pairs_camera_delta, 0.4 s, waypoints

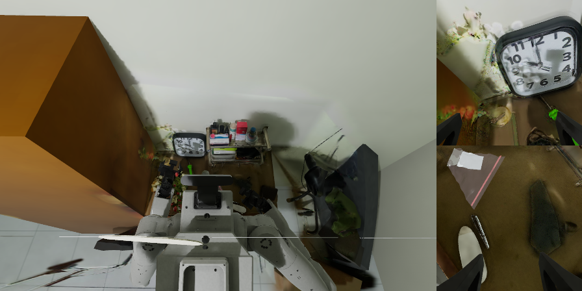R 172 329 1377, -41 -3 91, 60 -76 24, 52. L -284 109 1310, 1 -61 79, 93 29 22, 89. Camera 1520, 1 -49 -87

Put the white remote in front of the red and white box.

R: position x=-15 y=+100 z=+31 rotation rx=-12.6 ry=-5.3 rz=-15.3 grip=+1
